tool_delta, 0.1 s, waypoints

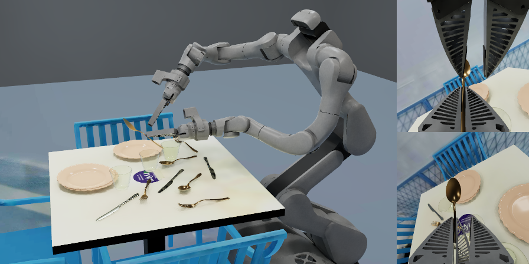R -190 617 1810, -51 74 -45, -12 46 88, 37. L -194 654 1766, -98 2 -21, -18 48 86, 6. Camera 822, 0 34 94, 100 0 0

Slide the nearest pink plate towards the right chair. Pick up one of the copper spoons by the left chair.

R516490493501503498501 L504510493499503504494
